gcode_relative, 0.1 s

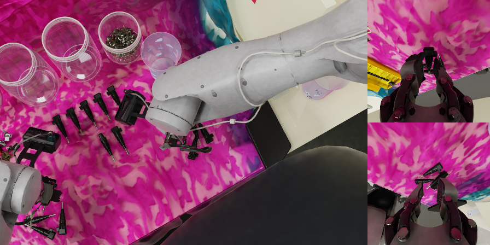R 359 -60 75, 0 0 -100, 64 -77 0, 26. L 377 256 62, 1 1 -100, -68 -73 -1, 13. Camera 195 22 1050, 17 -10 -98, -49 -87 0

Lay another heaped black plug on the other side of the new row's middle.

T1 G91 G1 X-5.8 Y-9.4 Z6.5 A-0.1 B0.3 C4.1 S27.2
T2 G91 G1 X3.3 Y-10.2 Z7.1 A-0.3 B0.0 C4.0 S0.0
